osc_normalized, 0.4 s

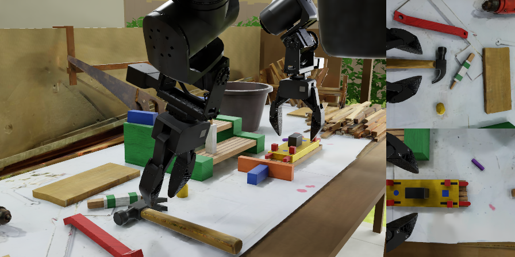R 197 -128 51, -1 -3 -100, -100 0 1, 85. L 229 396 52, 34 -2 -94, -4 -100 0, 49. Camera -233 945 351, 56 -79 -23, -81 -58 0

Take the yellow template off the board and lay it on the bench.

[-0.006, -0.002, -0.003, -0.004, 0.006, -0.005, -0.78, 0.000, 0.000, 0.000, 0.000, 0.000, 0.000, -0.07]
